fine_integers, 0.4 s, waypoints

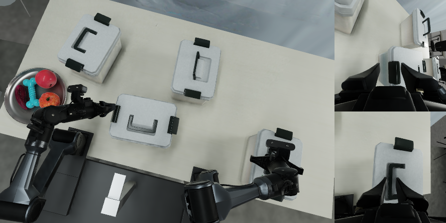R 153 -466 174, 37 -23 -90, 2 -97 25, 22. L 154 175 164, 50 -50 -71, 7 -79 61, 53. Camera 3 -49 981, 24 0 -97, 29 -95 7
15265,-46616,17439,28424,971,5399,2204,15433,17452,16404,24323,3100,6176,5322

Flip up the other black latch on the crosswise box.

15249,-46604,17465,28417,976,5396,2156,16137,15306,14820,21578,3892,5811,5172
